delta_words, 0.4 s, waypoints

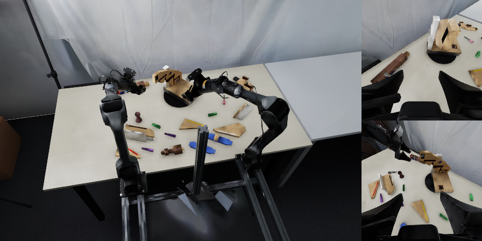R 46 874 896, -56 66 51, 63 -6 77, 88. L -238 980 1033, 43 67 60, 82 -1 -57, 81. Camera 1146, 0 78 63, 100 0 0

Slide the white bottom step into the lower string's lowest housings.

R left 131 down 90 near 33 tipnear 10 ccw 13 tipright 8 open 1 L left 103 down 70 away 98 tipaway 6 ccw 6 tipright 3 open 1
